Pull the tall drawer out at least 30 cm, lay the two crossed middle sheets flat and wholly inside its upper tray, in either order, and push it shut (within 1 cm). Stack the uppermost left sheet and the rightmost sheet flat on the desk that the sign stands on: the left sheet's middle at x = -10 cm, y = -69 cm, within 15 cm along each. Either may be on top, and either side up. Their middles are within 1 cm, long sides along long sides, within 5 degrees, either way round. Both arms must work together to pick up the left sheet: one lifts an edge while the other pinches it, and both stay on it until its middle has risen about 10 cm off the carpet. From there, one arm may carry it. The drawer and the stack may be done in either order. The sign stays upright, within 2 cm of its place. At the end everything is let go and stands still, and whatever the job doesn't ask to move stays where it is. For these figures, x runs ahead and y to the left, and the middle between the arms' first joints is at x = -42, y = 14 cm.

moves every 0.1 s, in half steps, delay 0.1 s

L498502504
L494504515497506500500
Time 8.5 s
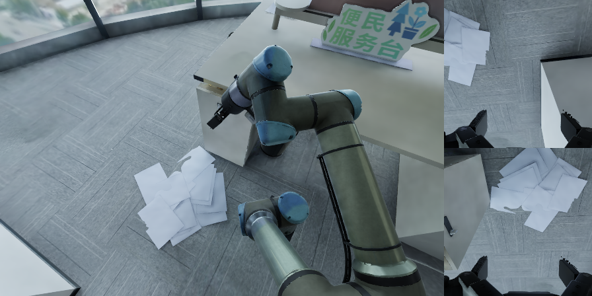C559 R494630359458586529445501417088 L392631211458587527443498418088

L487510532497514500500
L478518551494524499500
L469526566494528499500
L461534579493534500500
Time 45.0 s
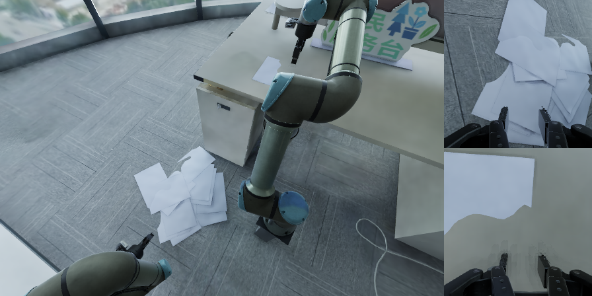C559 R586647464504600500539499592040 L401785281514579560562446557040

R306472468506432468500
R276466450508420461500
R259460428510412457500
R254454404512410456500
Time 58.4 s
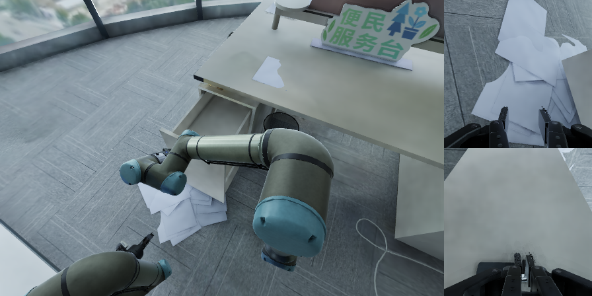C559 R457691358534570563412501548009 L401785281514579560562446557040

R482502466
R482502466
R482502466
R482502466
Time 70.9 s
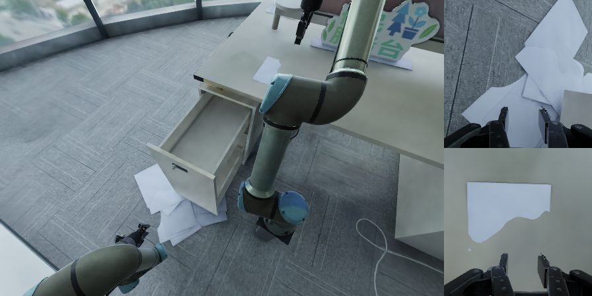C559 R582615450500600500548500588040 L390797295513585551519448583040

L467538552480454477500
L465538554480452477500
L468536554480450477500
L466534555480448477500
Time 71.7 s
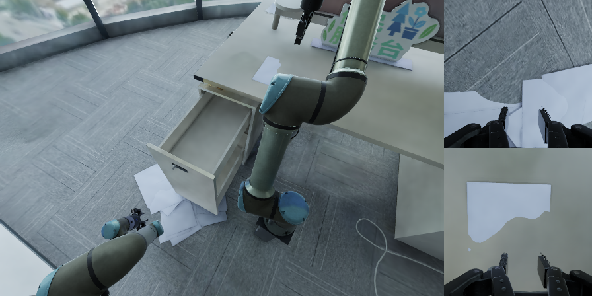C559 R582615450500600500548500588040 L378809315510593536451473583040

L472522553480442483500
L475520554479442486500
L475516551479442486500
L477514550480442487500
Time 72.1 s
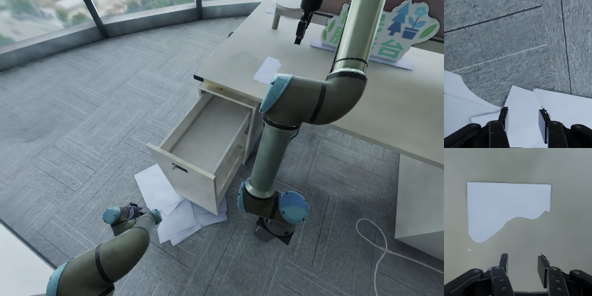C559 R582615450500600500548500588040 L373812324507596527422489562040

L478510547482444489500
L481508544483444490500
L483504540482446493500
L484502539484446495500
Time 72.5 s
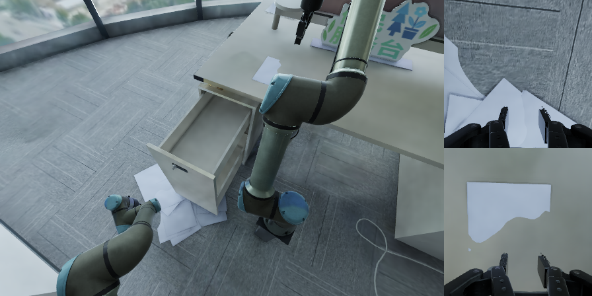C559 R582615450500600500548500588040 L369813333506598518405500531040

L486500535485450496500
L488500534485450496500
L488498531486454498500
L492496529487456500500
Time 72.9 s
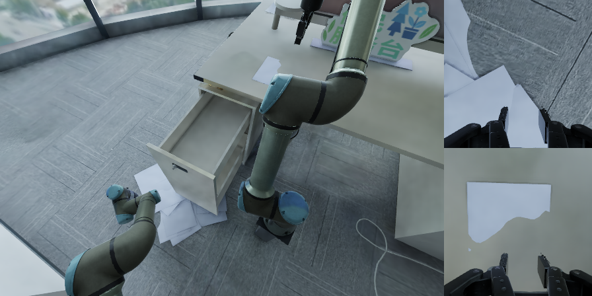C559 R582615450500600500548500588040 L366813339504599510400504500040

L494494525490460500500
L494494522490462500500
L494494519490466500500
L496494518491468502500
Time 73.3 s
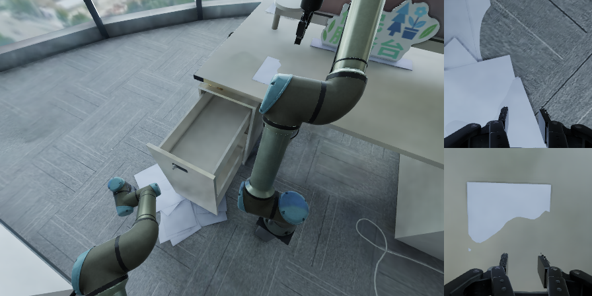C559 R582615450500600500548500588040 L365811343502600504403503476040

L498494514494472502500
L498496511494478502500
L499496508496484501500
L500498507496488501500
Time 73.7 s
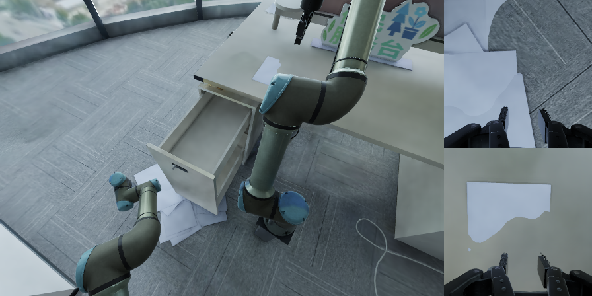C559 R582615450500600500548500588040 L364810345500600500408501462040

L501500504498492501500
hold
hold
hold
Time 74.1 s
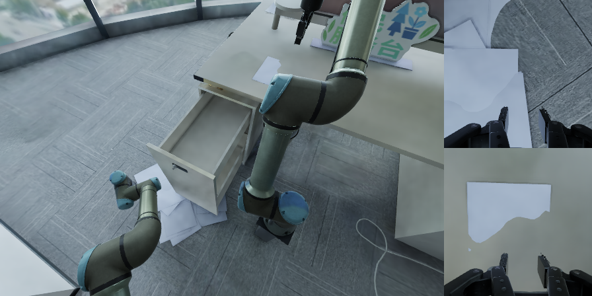C559 R582615450500600500548500588040 L364810346500600500409500459040

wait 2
L502530506
L506594515
L513654518
L517648510
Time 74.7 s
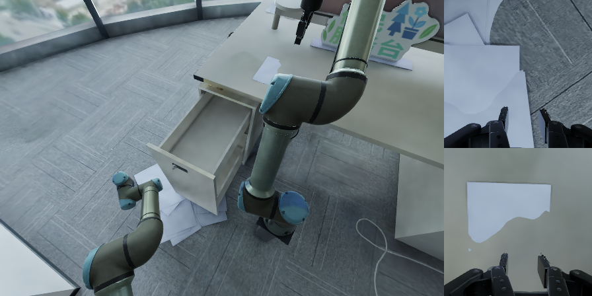C559 R582615450500600500548500588040 L365824348500600500409500459040

L513582500
L504522499
hold
hold
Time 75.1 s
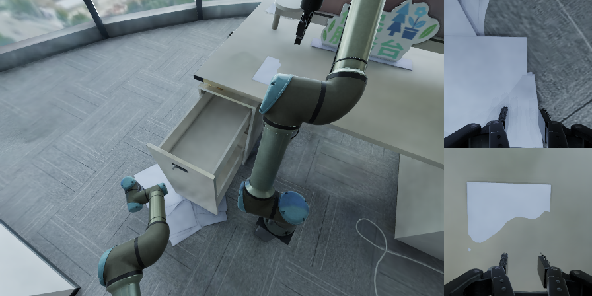C559 R582615450500600500548500588040 L366834348500600500409500459040

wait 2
L500504500
L500508500
L500512500
L502512499
